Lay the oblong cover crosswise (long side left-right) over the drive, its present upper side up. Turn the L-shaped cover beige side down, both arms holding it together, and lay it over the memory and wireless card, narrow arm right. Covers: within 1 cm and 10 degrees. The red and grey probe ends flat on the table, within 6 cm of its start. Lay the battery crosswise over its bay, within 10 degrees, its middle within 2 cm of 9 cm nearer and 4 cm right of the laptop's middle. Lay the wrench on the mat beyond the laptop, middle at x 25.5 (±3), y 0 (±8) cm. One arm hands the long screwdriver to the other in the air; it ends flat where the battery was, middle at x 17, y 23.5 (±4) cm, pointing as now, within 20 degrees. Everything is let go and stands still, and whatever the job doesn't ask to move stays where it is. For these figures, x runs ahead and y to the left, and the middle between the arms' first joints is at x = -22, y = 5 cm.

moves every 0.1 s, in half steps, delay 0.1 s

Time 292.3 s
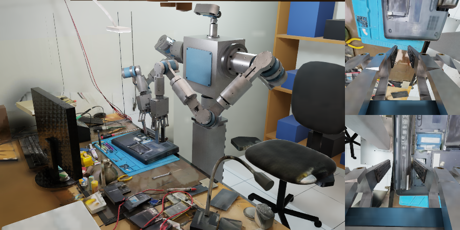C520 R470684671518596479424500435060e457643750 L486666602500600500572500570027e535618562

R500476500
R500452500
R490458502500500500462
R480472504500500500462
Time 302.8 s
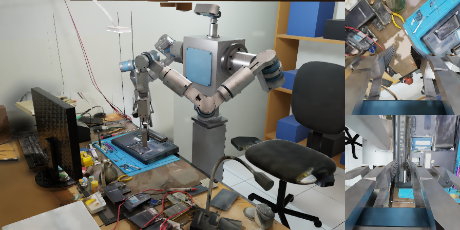C520 R468675671518596479424500435023e453641746 L472650564501600507504493600043e534599540

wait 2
R496500500500504500500e499500502
R483504499503514499500e498498504
R465508500507530499500e497498503
R449512501509544500500e496496505
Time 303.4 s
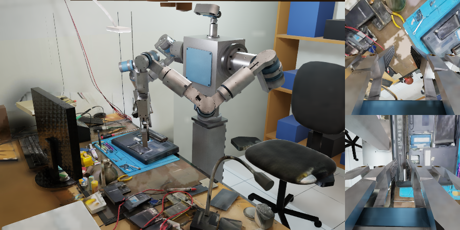C520 R465676672517596479419502442023e453641746 L472650564501600507504493600043e534599540

R435516503509554500500e496496509
R422518507510564498500e495496511
R415520512512570499500e495494511
R412520519512574499500e493494510
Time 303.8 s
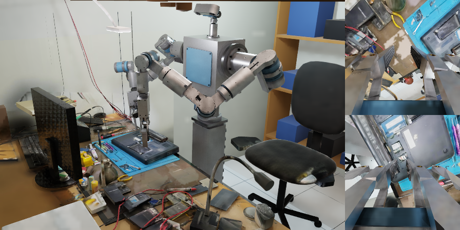C520 R451679673509598481402506483023e452640748 L472650564501600507504493600043e534599540

R410520525511576500500e494494513
R412520530510574502500e494494513
R414520534508570501500e494494513
R423518535508564501500e495494511
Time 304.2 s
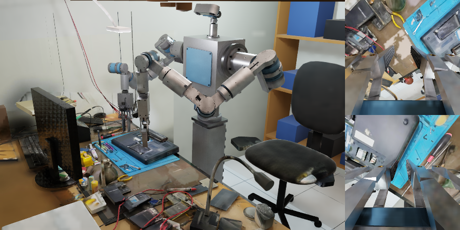C520 R432684679499599487409505541023e451639750 L472650564501600507504493600043e534599540

R433514536507556503500e496494509
R446510533505546504500e498496510
R461508524503534503500e499498508
R478504514502520501500e498498504
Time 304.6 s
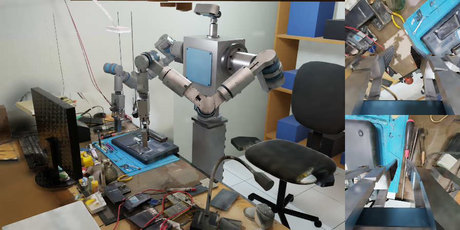C520 R418687686493600493432500574023e450638752 L472650564501600507504493600043e534599540

R491502505500506500500e500500500
hold
hold
hold
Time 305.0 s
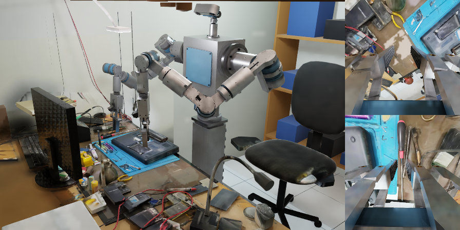C520 R416687687492600494437500577023e450638752 L472650564501600507504493600043e534599540

hold
R502510501e505502502
R504532502e514508513
R505536502500498500500e516508514
R504518502e508504506
R500504500
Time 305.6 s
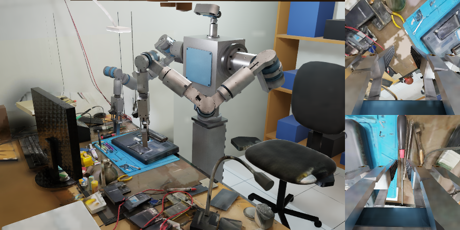C520 R417692687492599494436500577023e452639754 L472650564501600507504493600043e534599540

hold
hold
hold
R500500500500500500486
R500500500500500500486
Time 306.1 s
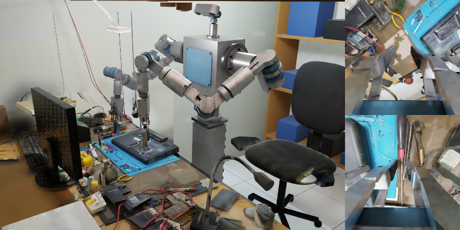C520 R417692687492600494436500577020e452639754 L472650564501600507504493600043e534599540

R502500501500500500483
R500500500500500500492
R500500500500500500494
R500500500500500500494
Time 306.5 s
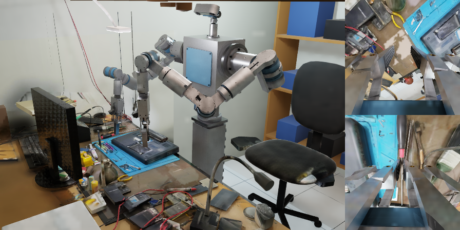C520 R416692687492599494436500577007e452639754 L472650564501600507504493600043e534599540

R500500500500500500494
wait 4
R500474500
R500450500
R514442478500488500494
R530442459500476500494
R533442451500474500494
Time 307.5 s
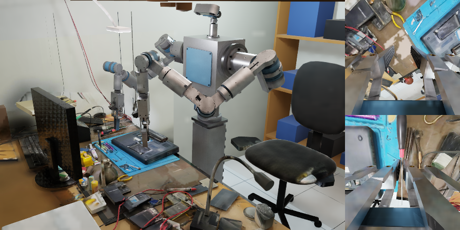C520 R418683685493600494432500573007e448637749 L472650564501600507504493600043e534599540

R533442451500476500494
R519466472499486502494
R505492494
hold
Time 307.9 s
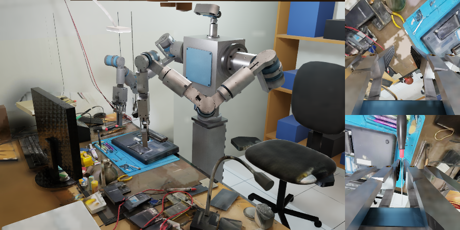C520 R424674677493599492422500563007e443634740 L472650564501600507504493600043e534599540

hold
hold
R503500488e499500488
R519500454498498495494e501502459
R540498411497496492494e507504422
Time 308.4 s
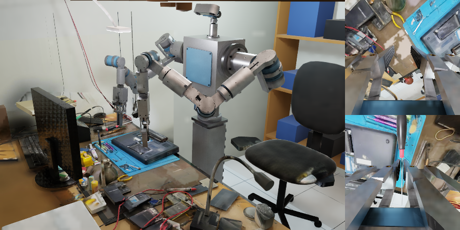C520 R425674675494600492422500563007e444635737 L472650564501600507504493600043e534599540

R562494377494494493494e515502390
R584488354496488494494e524494370
R597480349498486495494e532482356
R610470350498486499494e544472355
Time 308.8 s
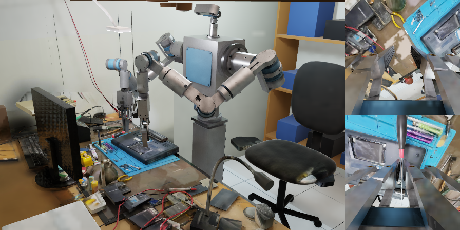C520 R439672649500600490419506558007e448634714 L472650564501600507504493600043e534599540

R617464364501486503494e554464362
R609464385501484507494e557460379
R599466409501486507494e555462402
R577472436501490507494e546468428
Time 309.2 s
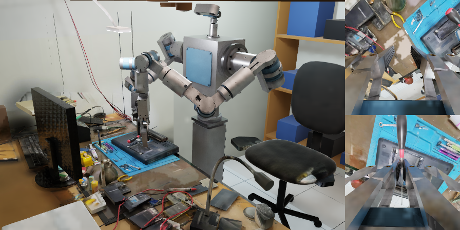C520 R462666622498600491413503550007e458627688 L472650564501600507504493600043e534599540

R545482463501494507494e528478458
R519492487e512492483
R503498497
hold
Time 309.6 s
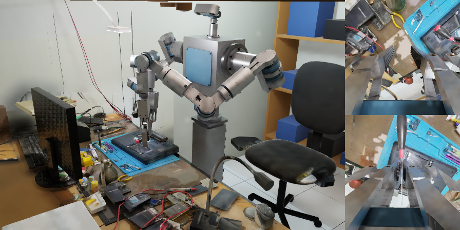C520 R471663615495599491412500547007e463623679 L472650564501600507504493600043e534598540

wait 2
L498500504500498500500e499498502
L494502513502490496500e496494505
L490504526504482495500e490486508
L488504536505474494500e486482511
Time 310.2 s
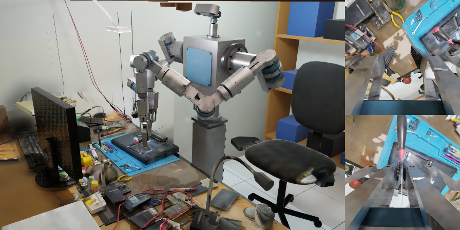C520 R471663615495599491412499547007e463623679 L471651566502600508499492600043e533597541

L486506544504466491500e482476516
L484506550503460488500e480470520
L483506552504456486500e479466523
L482504553504452486500e479466523
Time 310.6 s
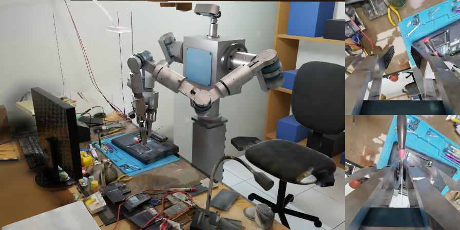C520 R471663615495599491412499547007e463623679 L468653576507599513469490595043e530592544

L481504553502450486500e480464526
L482504549502450486500e481464527
L485504544499450487500e485468524
L485502537499454488500e486468522
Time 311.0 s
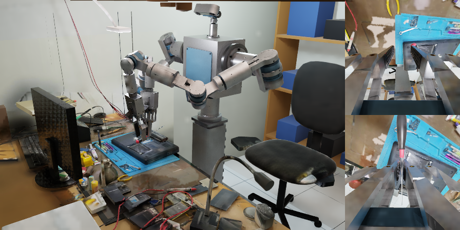C520 R471663615495599491412499547007e463623679 L464654587511598518434494575043e526585550

L483502532500458489500e488472521
L487502525500464491500e489476519
L490500517498474495500e493482515
L494498508499486497500e496490509
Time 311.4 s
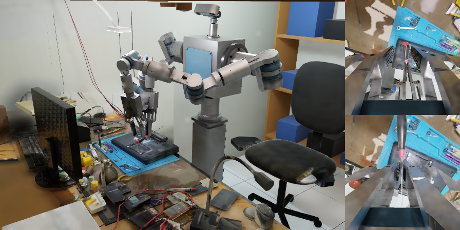C520 R471663615495599491412499547007e463623679 L462654593512597521414500552043e523579553

L498498504e498494505
hold
hold
hold
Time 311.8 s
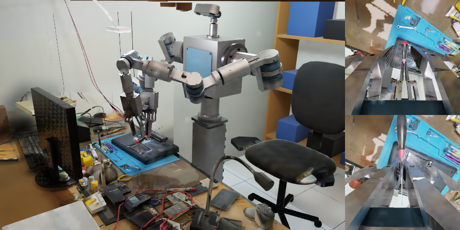C520 R471663615495599491412499547007e463623679 L461654594512597522412500548043e523579554

hold
L500520509e499510506
L504556526500498500500e502534510
L506560529e502540510
L506530516e501520507
L502506505
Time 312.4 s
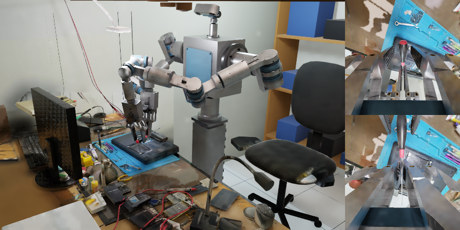C520 R471663615495599491412499547007e463623679 L462663598512597522412501547043e523584555

hold
hold
hold
L500500500500498500481
L500500500500498500481
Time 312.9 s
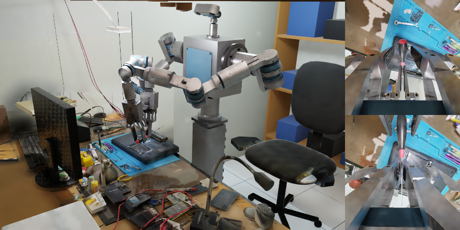C520 R471663615495599491412499547007e463623679 L462663599512597522412500547039e523584555

L498500499500500500475
L500500500500500500484e500512511
L500500500500500500485e500512509
L500502500500500500485
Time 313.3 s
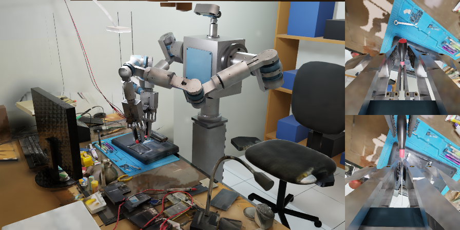C520 R470663614494599491412499547007e463623679 L462663599512597522412500547026e523585556

hold
hold
hold
hold
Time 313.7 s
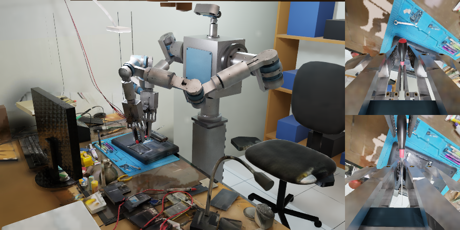C520 R470663615494599491412499547007e463623679 L462663599512597522412500547026e523586556

hold
R500500500500500500530
R500500500500500500530
R500500500500500500524
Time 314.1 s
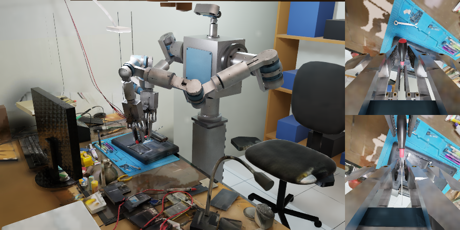C520 R470663614494599491412499547021e463623679 L462663599512597522412500547026e523586556

R500500500500500500506
R500474500
R500448500
R491444520500500500540
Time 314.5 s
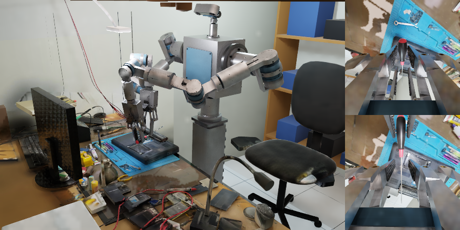C520 R470659615494599491412499547035e462621678 L462663599512597522412500547026e523586556

R481448542500500500540
R474450548500500500529
R474452548500500500510
R476450548
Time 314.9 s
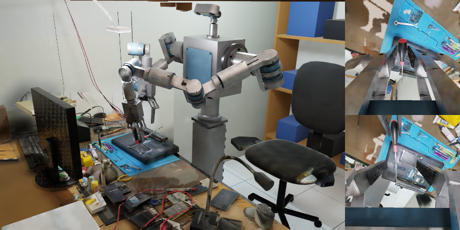C520 R467647623495599491412499547074e458617677 L462663599512597522412500547026e523586556

R476450548
R486472527
R495494506
hold
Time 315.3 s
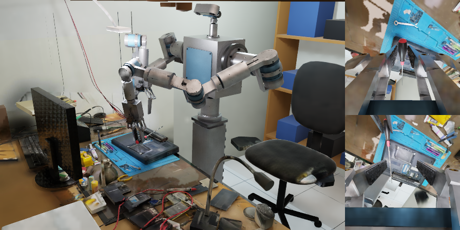C520 R463639630495599491412499547075e454614678 L462663599512597522412500547026e524586556

hold
L501504492e500500500
L502516472500506500490e504504491
L503534444500512500490e507510484
L509548418500516500490e512516473
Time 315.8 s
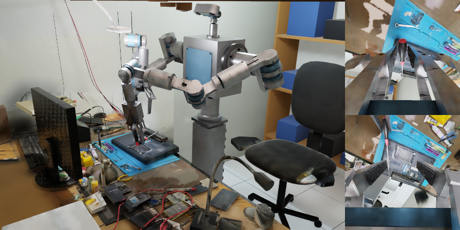C520 R463639631495599491412499547075e454614678 L462666595512597521414500551026e524587554

L515556404499520502490e518520464
L523562392498522499490e523522460
L531564387498522499490e522522462
L536560391500522500490e525524459
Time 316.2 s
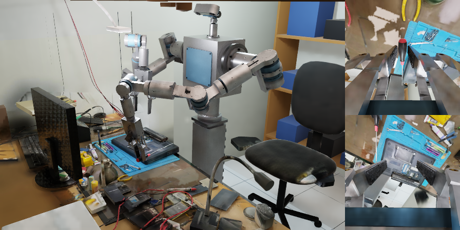C520 R463639631495599491412499547075e454614678 L466678574516597519424500565026e528591547

L539558395501520498490e525520465
L538548412499518497490e519516473
L532536433499514497490e516512479
L520520461500508500490e511508485
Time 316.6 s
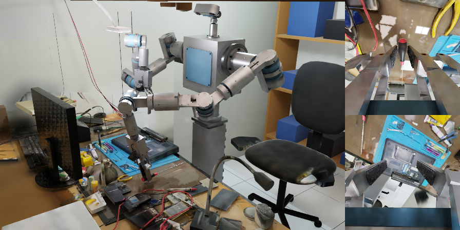C520 R463639631495599491412499547075e454614678 L474689553520597516435501576026e533595540

L506506487e505504494
hold
hold
hold
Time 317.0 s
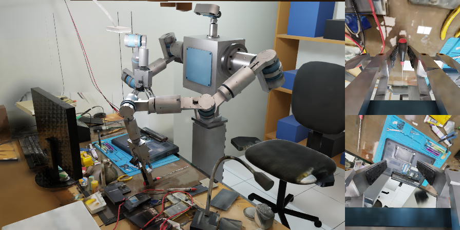C520 R463639631495599491412499547075e454614678 L475691549520597516436501577026e534596539

hold
L501502498
L501504498
L500506500
L500506500499498497490e495508515
L500504500e494508517
hold
L500504500
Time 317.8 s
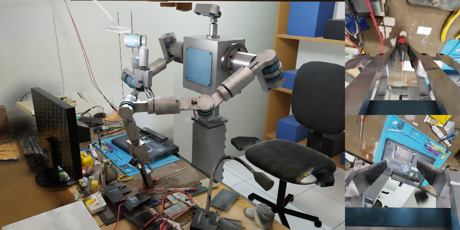C520 R463639631495599491412499547075e454614678 L475692550520597515436501576026e533597541

L500504500
L500504500
L500506500
L500506500
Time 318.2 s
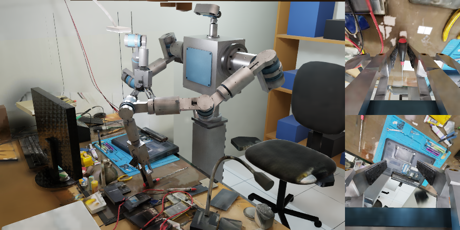C520 R463639631495599491412499547075e454614678 L475692550521597515436502577026e533597541

L500500500
hold
hold
L500498500
L502496501
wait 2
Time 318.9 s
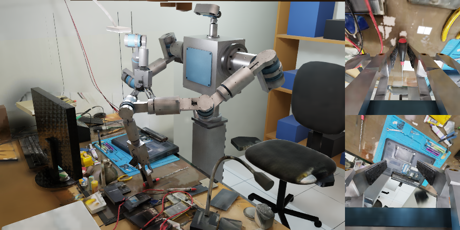C520 R463639631495599491412499547075e454614678 L475692550520597515436501577026e533597541

L501500498500500500514
L500500500500500500510
L498498499500500500507
hold
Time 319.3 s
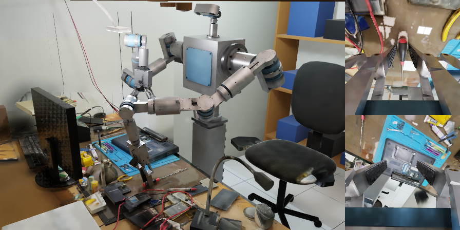C520 R463639631495599491412499547075e454614678 L475693549520597515436501577035e533597541

L501472498
L500444500
L511448494498516505500
L525464489498530510500
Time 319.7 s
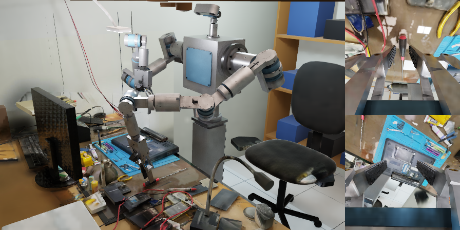C520 R463639631495599491412499547075e454614678 L475685550519597514438501578035e534597539

L518484495499518506500
L507498494e507514499
Le499510506
hold
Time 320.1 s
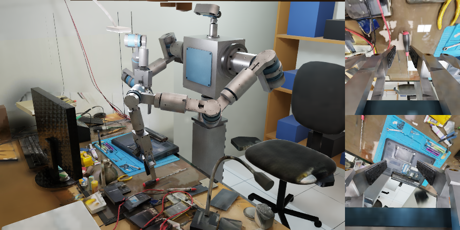C520 R463639631495599491412499547075e454614678 L478682548518598512446500584035e539600534

hold
hold
L502502496499502502500e503504497
L506504487498506504500e514510489
L513508477498510505500e526516477
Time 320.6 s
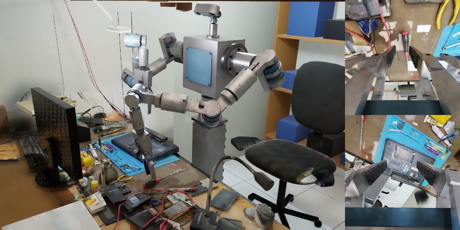C520 R463639631495599491412499547075e454614678 L478682548517598511447499585035e540601533

L520512470496514509500e540522465
L530514463495518511500e552528458
L540516461495522511500e560528455
L551516466495524511500e570528453
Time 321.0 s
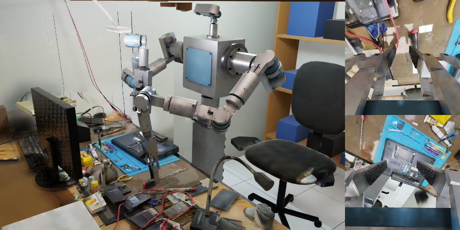C520 R463639631495599491412499547075e454614678 L484684542511599507459499591035e549606526

L560514470495526511500e577524451
L567512478494530508500e580520455
L574508487495530506500e581514458
L577504495497530507500e581510462
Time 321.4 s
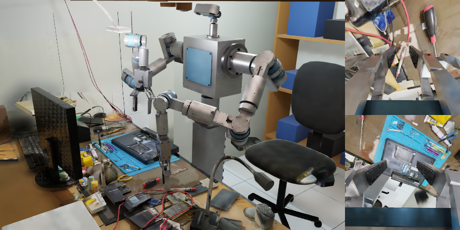C520 R463639631495599491412499547075e454614678 L497686537505600501480500598035e565611516

L576500502498528505500e577506467
L569498507498524504500e565500472
L559496509499520502500e554498478
L547496508499516502500e540498485
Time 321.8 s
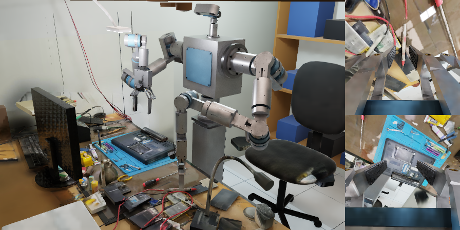C520 R463639631495599491412499547075e454614678 L512686538501600499500501600035e580612509

L526498505501510503500e524498491
L509500500e508498497
hold
hold
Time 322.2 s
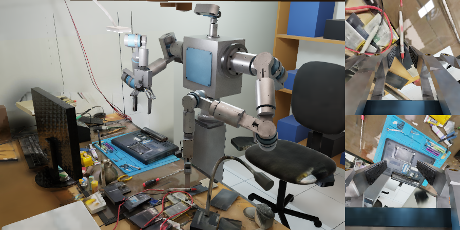C520 R463639631495599491412499547075e454614678 L517686539500600499507501600035e585611507

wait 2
L500506500498498499492
L500510500498498499492
L500510500500498500494e503532519
L501510498e503540523
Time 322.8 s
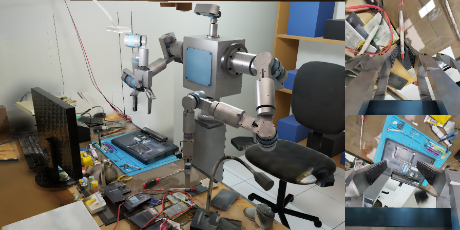C520 R463639631495599491412499547075e454614678 L517687539500600499506501600027e585612508

L502510501
L501508503
L500506500
L500506500e499522517
